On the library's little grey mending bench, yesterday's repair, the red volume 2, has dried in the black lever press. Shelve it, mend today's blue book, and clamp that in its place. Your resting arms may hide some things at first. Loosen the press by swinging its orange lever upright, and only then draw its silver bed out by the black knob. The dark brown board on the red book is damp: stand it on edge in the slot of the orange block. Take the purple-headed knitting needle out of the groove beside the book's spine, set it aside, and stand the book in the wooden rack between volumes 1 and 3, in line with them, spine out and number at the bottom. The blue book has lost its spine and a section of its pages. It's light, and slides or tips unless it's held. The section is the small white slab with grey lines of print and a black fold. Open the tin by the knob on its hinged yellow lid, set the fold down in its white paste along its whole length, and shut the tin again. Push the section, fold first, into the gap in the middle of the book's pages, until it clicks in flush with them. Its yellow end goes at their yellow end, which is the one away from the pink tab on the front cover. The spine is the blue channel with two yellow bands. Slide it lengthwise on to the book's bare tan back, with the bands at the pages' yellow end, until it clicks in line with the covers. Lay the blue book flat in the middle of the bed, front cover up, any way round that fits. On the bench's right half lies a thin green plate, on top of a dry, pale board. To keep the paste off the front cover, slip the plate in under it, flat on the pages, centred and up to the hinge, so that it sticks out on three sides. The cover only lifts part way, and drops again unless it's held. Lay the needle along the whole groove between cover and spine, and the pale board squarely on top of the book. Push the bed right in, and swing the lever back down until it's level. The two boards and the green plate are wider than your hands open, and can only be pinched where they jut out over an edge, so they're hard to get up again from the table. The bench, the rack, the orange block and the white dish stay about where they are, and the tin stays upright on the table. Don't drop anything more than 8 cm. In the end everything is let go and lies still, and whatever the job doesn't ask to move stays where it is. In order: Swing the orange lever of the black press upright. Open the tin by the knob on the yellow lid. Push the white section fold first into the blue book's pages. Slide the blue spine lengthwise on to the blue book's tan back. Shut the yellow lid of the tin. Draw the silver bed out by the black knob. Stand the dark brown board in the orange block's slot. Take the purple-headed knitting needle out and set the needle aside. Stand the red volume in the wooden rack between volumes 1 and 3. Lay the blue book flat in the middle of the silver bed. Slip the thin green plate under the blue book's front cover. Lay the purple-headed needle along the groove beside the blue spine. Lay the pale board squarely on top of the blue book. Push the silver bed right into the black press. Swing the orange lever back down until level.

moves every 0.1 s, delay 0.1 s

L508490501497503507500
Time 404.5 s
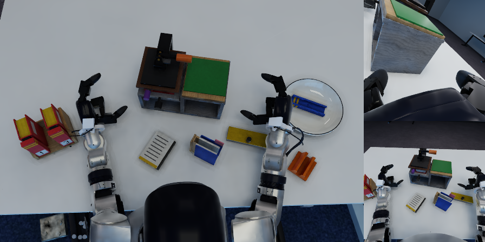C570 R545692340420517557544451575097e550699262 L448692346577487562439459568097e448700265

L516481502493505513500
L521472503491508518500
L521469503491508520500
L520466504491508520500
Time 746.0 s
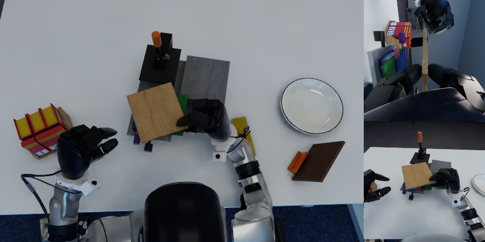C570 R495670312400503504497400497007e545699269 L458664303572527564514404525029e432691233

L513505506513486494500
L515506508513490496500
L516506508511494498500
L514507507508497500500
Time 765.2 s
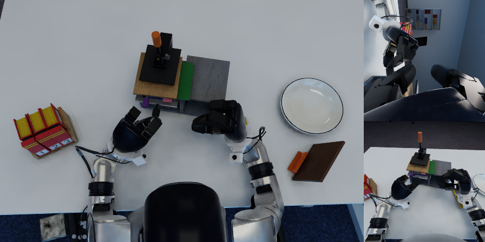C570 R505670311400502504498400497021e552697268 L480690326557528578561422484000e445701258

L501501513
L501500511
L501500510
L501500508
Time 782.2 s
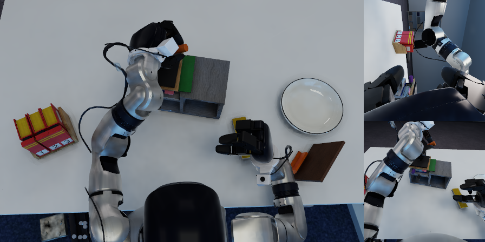C570 R520670298400503503497400498054e562693254 L496654353568570521499472596019e457658297

L504500498502501504490
L504502498503501507490
L505504498503501511490
L506505498504502514490
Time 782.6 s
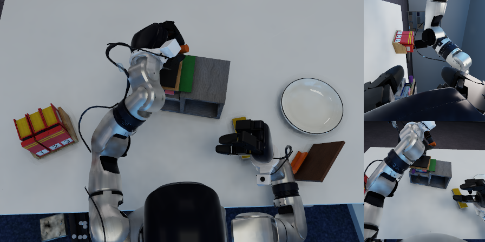C570 R520670298400503503497400498054e562693254 L496655353564573522501470595019e457657298

L505507498503502516490
L505508498504502516490
L505508499503501516490
L505508499503501516490
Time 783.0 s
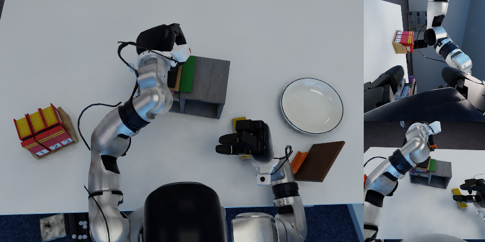C570 R520670298400503503497400498054e562693254 L497657353551583525507467594019e458655298

L504509499503501516490
L503509499503501515490
L503507499502501511490
L502507499501501510490
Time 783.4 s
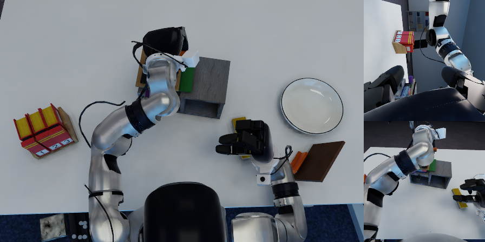C570 R520670298400503503497400498054e562693254 L498660353535590527514466593019e459654298

L502508499501501511490
L502508499502501511490
L502508499501500510490
L502506499500500506490
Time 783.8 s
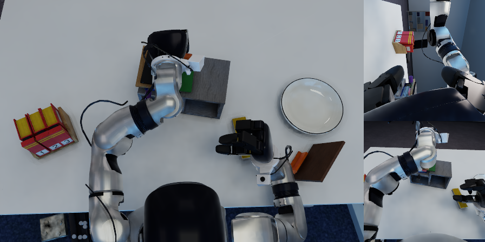C570 R520670298400503503497400498054e562693254 L498662353524593529519466592019e460653298

L501503499
L501503499
L501503499
L501503499
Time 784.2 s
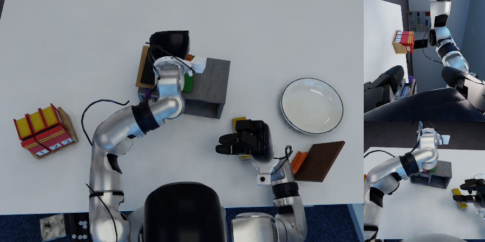C570 R520670298400503503497400498054e562693254 L498662353520593530520466592019e461652298

L501503499
L501503499
L502503499
L501502499
hold
L501502499
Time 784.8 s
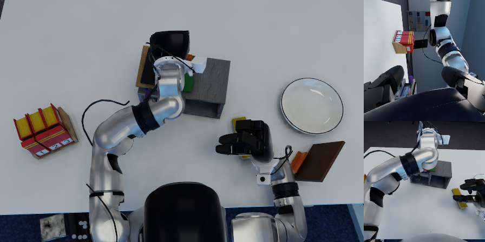C570 R520670298400503503497400498054e562693254 L498662353520593530520466592019e461652298

L501502499
L501502499
L501502499
L501502499
L500503499499500499530
L499503498499500499530
L498497496499500499524
L492488498500498499517
L489478497501497499512
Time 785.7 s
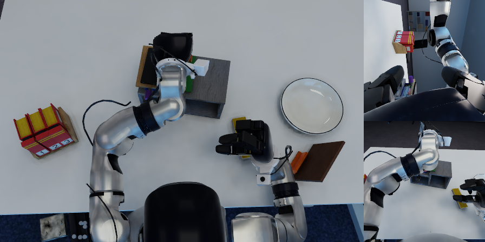C570 R520670298400503503497400498054e562693254 L499663351521594528523468592035e461652298

L488471495501497499509
L479476487500501499509
L470485480500504499508
L472492480500506498507
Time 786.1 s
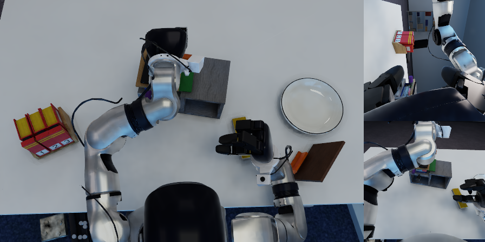C570 R520670298400503503497400498055e562693254 L494656348521594527523468592040e456648297

L476496477500507498516
L475498476500506498516
L474498477501505498513
L485497485501504498510
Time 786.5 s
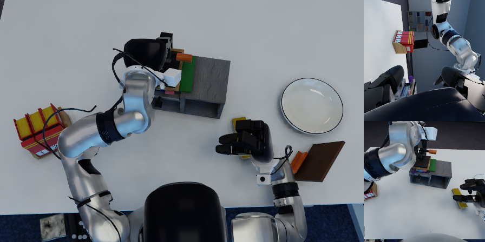C570 R520670298400503503497400498055e562693254 L485655340523594524530469590048e443649293

L488496488501503498509
L487497489501501497508
L484498489501500497507
L487497491502500497506
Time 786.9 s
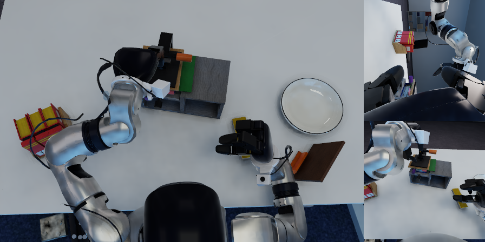C570 R520670298400503503497400498055e562693254 L481655335525594523535469588053e437650290

L489496494502500497506
L490497495501500498506
L490497496501499498505
L489497496501499498505
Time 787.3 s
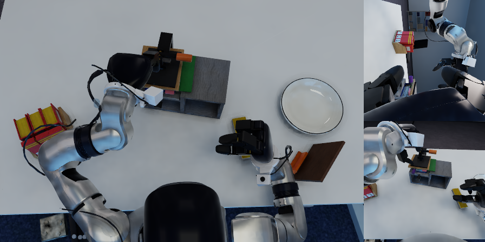C570 R520670298400503503497400498055e562693254 L479655332526594524537468587054e433651288

L489497496501499498505
L490497497501499498505
L493497498501499498505
L494498500501498498505
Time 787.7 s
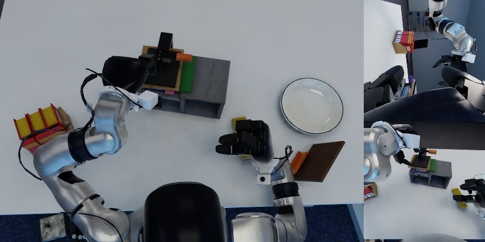C570 R520670298400503503497400498055e562693254 L477655330527593524538467586054e431652286

L494498502500497498505
L494498503500497498505
L494498503500497498505
L494498502501497498505
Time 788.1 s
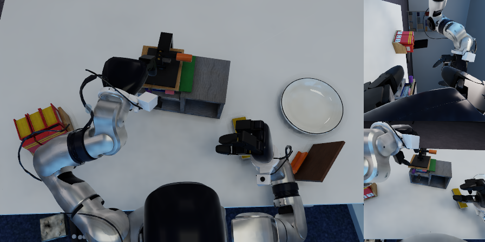C570 R520670298400503503497400498055e562693254 L477655329527593524539467586054e431652286

L494498503500497498505
L494498503500497498505
L494497503501497498505
L494498503501497498505
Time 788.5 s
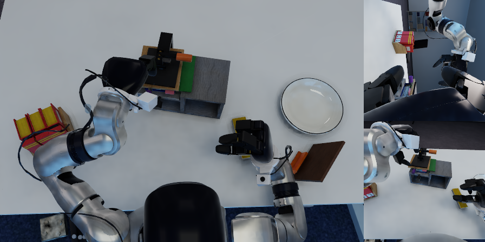C570 R520670298400503503497400498055e562693254 L477655329528593523540467586054e431653286

L494498503501496498505
L494497503501496498505
L494497503501496499500
L495497503501497499500
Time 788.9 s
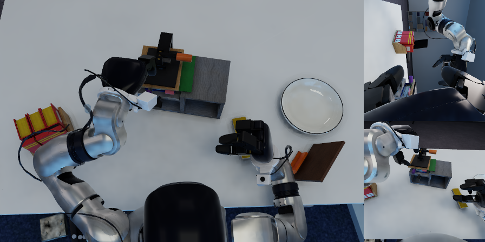C570 R520670298400503503497400498055e562693254 L477655329528593523539467586054e431653286

L495497502501497499500
L495497502501497499500
L495497502501497498500
L495496503501497498500
L495496503501497498500
L495496503501497498500
L495496502501497499500
L495497502501497499500
L495497502501497499500
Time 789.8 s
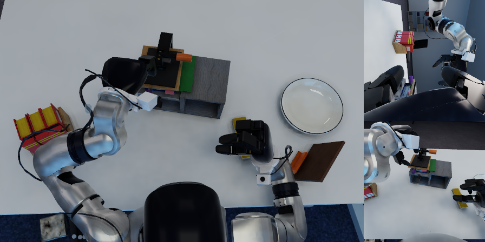C570 R520670298400503503497400498055e562693254 L477655329527593523539467586054e431653286

L495497503501497498500
L495497503501497498500
L495497503502497498500
L495497503502497498500
L495497503501497498500
L494497503501497498500
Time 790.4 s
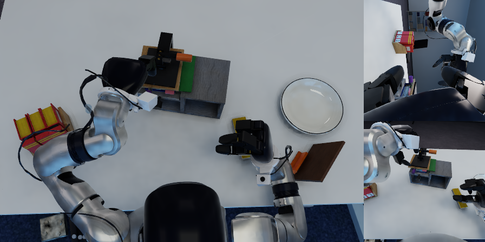C570 R520670298400503503497400498055e562693254 L477655329527593523539467586055e431653286

L494497503501497498500
L495497502501498499500
L495497502501497499500
L495497502501497498500
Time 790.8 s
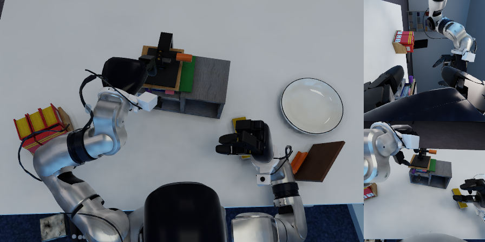C570 R520670298400503503497400498055e562693254 L477655329527593523539467586055e431653286

L494497503501497498500
L494497503501497498500
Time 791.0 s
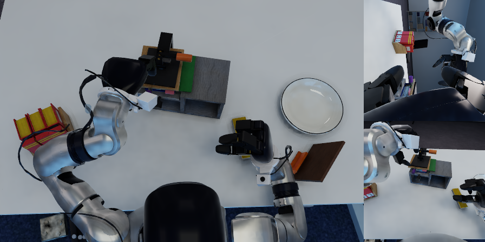C570 R520670298400503503497400498055e562693254 L477655329528593523539467586055e431653286

done
